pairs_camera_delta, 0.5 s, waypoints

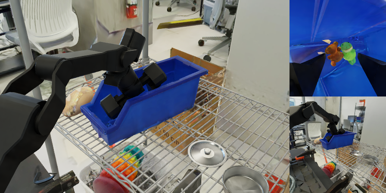R -12 14 808, 26 41 87, 80 -60 4, 70. Camera 509, 0 -84 -54

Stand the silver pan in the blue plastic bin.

position x=-6 y=-10 z=-11 rotation rx=+0.9 ry=+1.4 rz=+3.7 grip=-3
